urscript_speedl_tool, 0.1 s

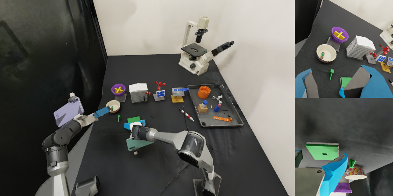R -96 832 492, -13 79 60, -98 0 -21, 113. L -262 589 444, 16 47 87, 88 -46 8, 126. Camera 858, -1 75 66, 100 1 0

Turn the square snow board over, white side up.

speedl(in_tool([0.003, -0.001, 0.021, 0.00, 0.00, 0.00]), a=5) # right
rq_move(62) # right
speedl(in_tool([0.000, 0.000, 0.000, 0.00, 0.00, 0.00]), a=5) # left
rq_move(41) # left
